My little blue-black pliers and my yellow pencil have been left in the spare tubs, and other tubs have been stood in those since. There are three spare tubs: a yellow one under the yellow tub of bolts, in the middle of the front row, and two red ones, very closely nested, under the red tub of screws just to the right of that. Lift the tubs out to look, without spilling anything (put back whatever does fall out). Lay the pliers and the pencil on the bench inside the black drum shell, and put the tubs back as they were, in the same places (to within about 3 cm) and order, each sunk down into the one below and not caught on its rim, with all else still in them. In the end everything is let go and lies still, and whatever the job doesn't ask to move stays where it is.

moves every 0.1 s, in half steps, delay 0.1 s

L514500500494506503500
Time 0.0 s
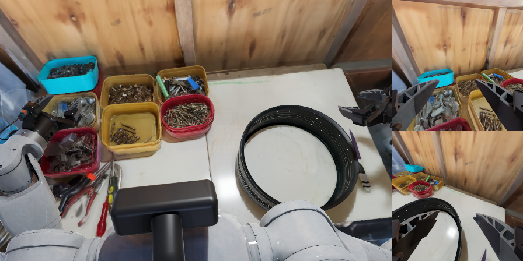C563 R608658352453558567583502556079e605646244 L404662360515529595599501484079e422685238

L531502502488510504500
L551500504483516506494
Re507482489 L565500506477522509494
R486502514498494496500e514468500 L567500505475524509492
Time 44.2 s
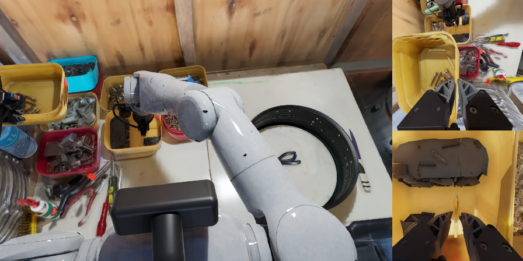C563 R451724367486599505494494600021e507617318 L389646333498596529510529405002e390566237

hold
hold
R502502500500500500480
R502500500500500500480
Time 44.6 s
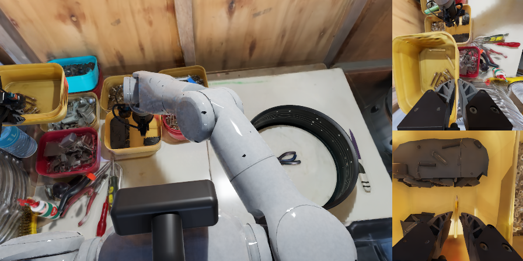C563 R451724367486599505494494600014e506617318 L389646333498596529510529405002e390566237

R500500500500502500492
R500500500500502500495
R500500500500500502495
R500500500500500502495
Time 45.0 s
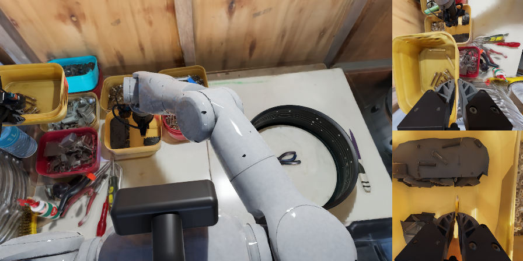C563 R451724367486599505494494600006e506616318 L389646333498596529510529405002e390566237

R502486500
R500474500
R499450504
R501434504
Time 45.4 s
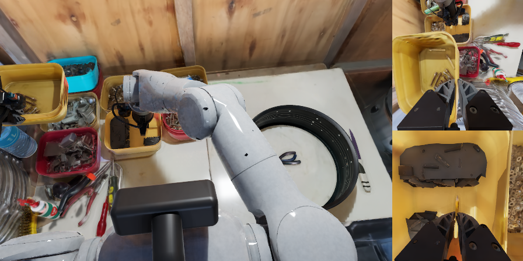C563 R452720366486599504494495600006e507611318 L389646333498596529510529405002e390566237

R501414506
R501404504
R499400504e526438499
R499402504e528444498
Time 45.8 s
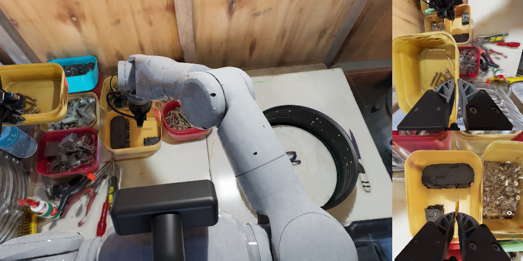C563 R452705366486599505494495600006e509601318 L389646333498596529510529405002e390566237

R496422502
R498442502
R500470502
R498488502
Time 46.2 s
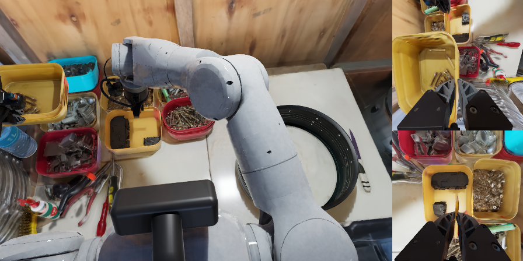C563 R452691367486599505494494600006e513592317 L389646333498596529510529405002e390566237

hold
hold
R519494493
R541492487
R558488482
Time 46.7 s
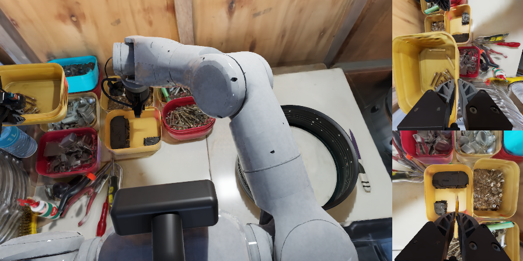C563 R456690365485599505494494600006e517589317 L389646333498596529510529405002e390566237

R564486478
R563484476
R563484476e564466498
R566486477e566472496
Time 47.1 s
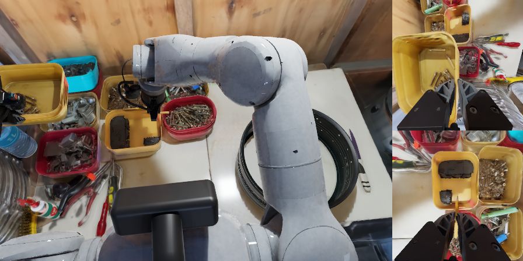C563 R469688361486599505494494600006e528580316 L389646333498596529510529405002e390566237

R563486476
R563486476
R566486477
R568486477
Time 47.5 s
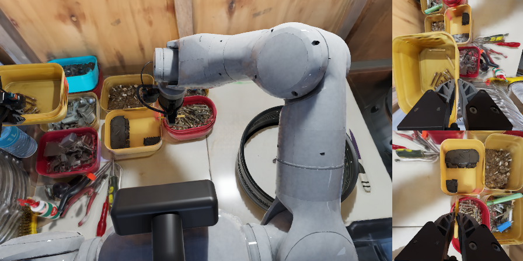C563 R480686356485599505494494600006e539575314 L389646333498596529510529405002e390566237

R568486477
R566488479
R566488479e562486478
R568486477e565488475
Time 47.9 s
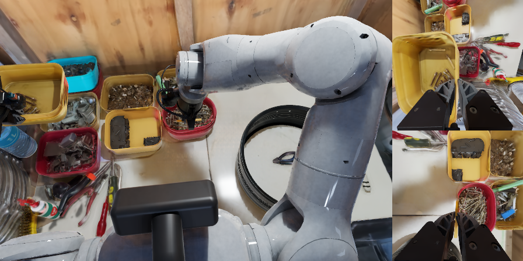C563 R496683351486599505494494600006e552570309 L389646333498596529510529405002e390566237

R563486476
R562488478
R564488478
R565488475
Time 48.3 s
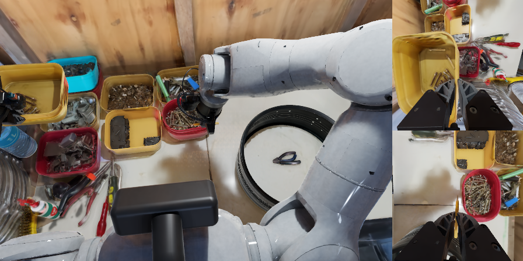C563 R507681347485599505494494600006e562568304 L389646333498596529510529405002e390566237

R565488475
R566488477
R566490477
R564492478e559506456
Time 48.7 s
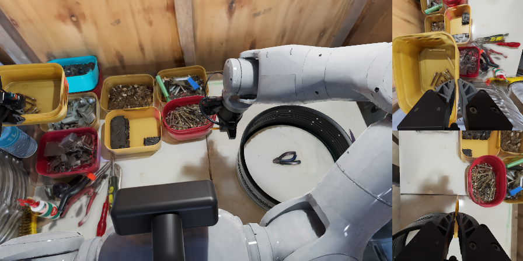C563 R521679342486599505494494600006e572566296 L389646333498596529510529405002e390566237

R563494476e559510454
R563496476 L521512503
R563496476 L539524505
R563496476 L557536503
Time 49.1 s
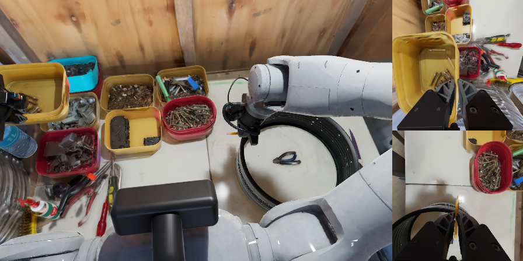C563 R535679337486599505494494600006e583566286 L392648334497595530511530405002e390566238

R565496475 L563540502
R564498478 L565540502
R564498478e536514447 L565540504
R566498477e533514445 L565540504
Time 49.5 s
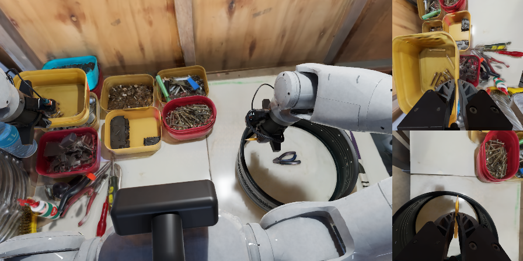C563 R548678332486599505494494600006e589567276 L404655335497595530511530405002e389566243

R562498478 L563540502
R564498478 L563540502
R563498476 L563540502
R566504477 L565540502
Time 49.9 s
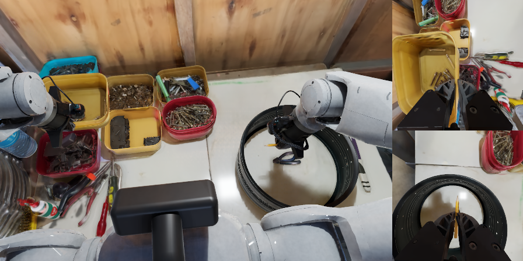C563 R563678327485599504494495600006e594568265 L418664337498595530511530405002e389566253

R568508477 L565542502e497516559
R568510477 L563542502e498520561
R562520480 L565542502
R558532482 L565540502
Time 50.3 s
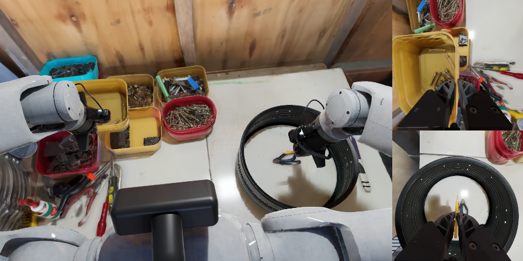C563 R574681322485599505494494600006e594568259 L429670338497595530511530405002e390569263

R554538481e516518496 L565540502
R538550485e523528505 L561542502
R525560491 L559546501
R511568493 L544556500
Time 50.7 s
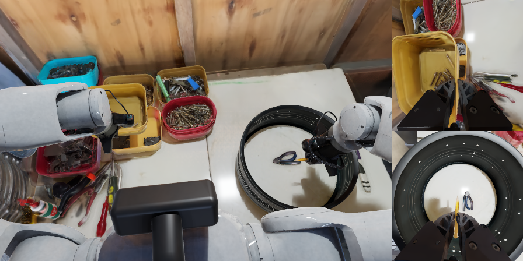C563 R584689320486599505494494600006e597571259 L441678339498595530511530405002e394571276

R503572494 L532564498e532518560
R499572496 L514568496e529516551
R498572496 L501566496
R498570496 L496562497
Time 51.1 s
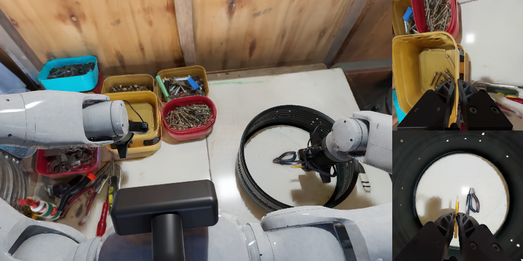C563 R586703319486599505494494600006e602580264 L447690340498595530510530405002e399575287

R496566497 L498558496
R498552498 L496550501
R496540501 L496546502
R498534500 L498538502
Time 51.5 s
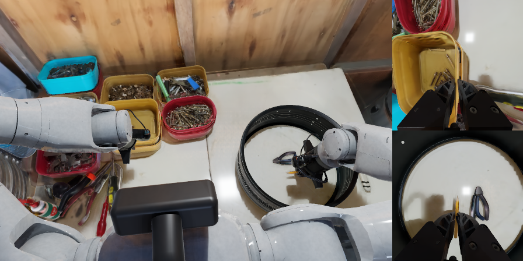C563 R585715319486599505494494600006e607590267 L446701340498595530511530405002e400581293

R498532500 L500534500
R498520500500500500518 L502520500500500500525e514506514
R498506500500500500518 L500508500500500500525e511498507
R500500502500500500513 L498502498498500502517
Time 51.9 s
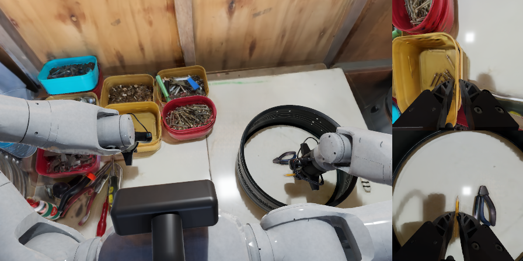C563 R585720319486599505494494600021e608595268 L447706341498595530510530405024e402584297

L498502496
L498502496
L498502496
L499502496
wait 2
R500482500 L501482492
R500466500 L500464486498500500500
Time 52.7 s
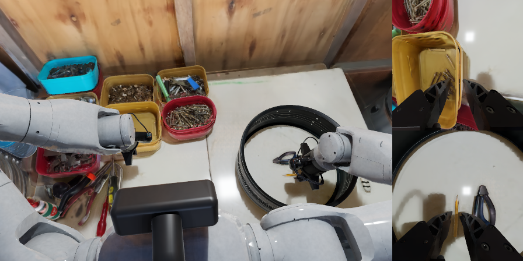C563 R585719319485599504495495600022e607592268 L446705340497596529510529405026e402582295

R502436502 L498436484496500499500
R502414500 L495416480496502499500
R504398503 L480408484498502500500
R506390503 L466410486496502501500
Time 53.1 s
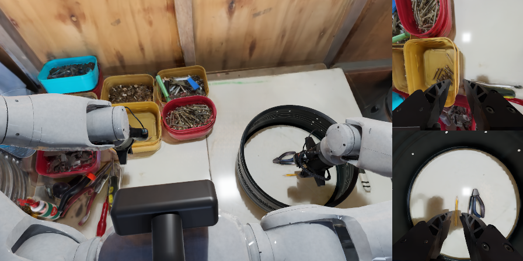C563 R584704318485599504495495600022e602581264 L445690335498597524509525404026e399573285

R506388503 L456412489496500501500
R506388503 L455414492498500500500
R504410503 L463432493
R505430505 L471450496500500498500
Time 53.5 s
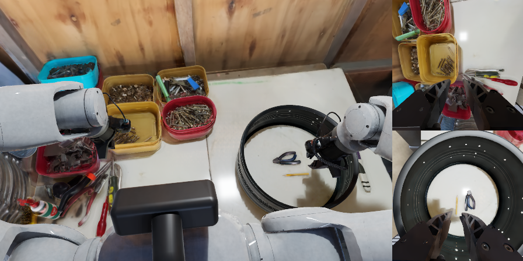C563 R585685318485599504495495600022e595569257 L437676332498598521509521403026e396566271

R502464504 L486476498
R502486504 L495490505
hold
hold
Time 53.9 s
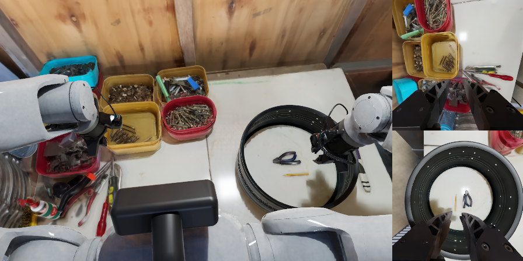C563 R585678319485599505494495600022e592566254 L435671332499598520509521403026e395564266

hold
hold
hold
hold
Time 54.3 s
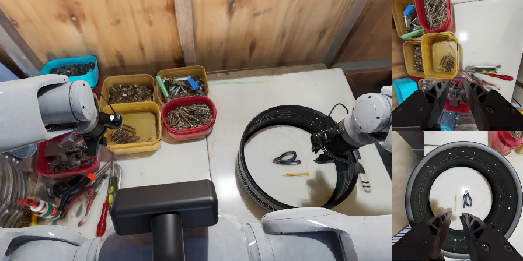C563 R585678319486599505494494600022e592565254 L435671332499598521509521403026e395564266

hold
hold
hold
hold
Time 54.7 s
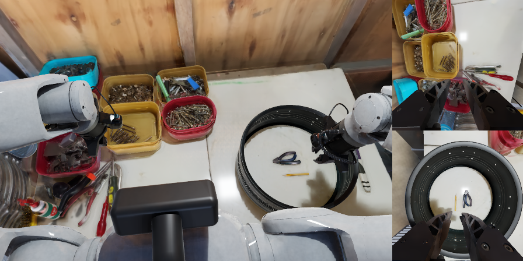C563 R585678319486599505494494600022e592565254 L435671332499598521509521403026e395564266

hold
hold
hold
hold
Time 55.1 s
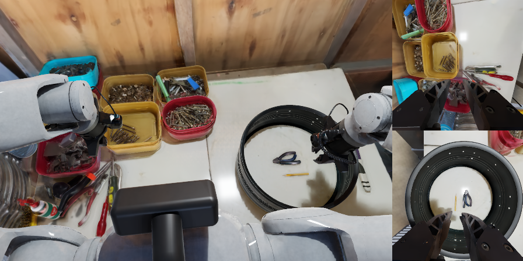C563 R585678319486599505494494600022e592565254 L435671332499598521509521403026e395564266

done
